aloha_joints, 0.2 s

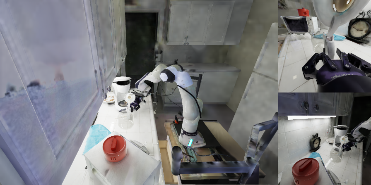R joints -38 26 -13 -116 72 90 35, 507 -217 275, 53 80 -28, 83 -55 0, 52. Camera 454 827 999, -3 -89 -45, -100 4 0
[-0.661, 0.460, -0.220, -2.033, 1.248, 1.569, 0.613, 0.59]

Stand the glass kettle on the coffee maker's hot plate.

[-0.662, 0.460, -0.219, -2.033, 1.248, 1.569, 0.613, 0.55]
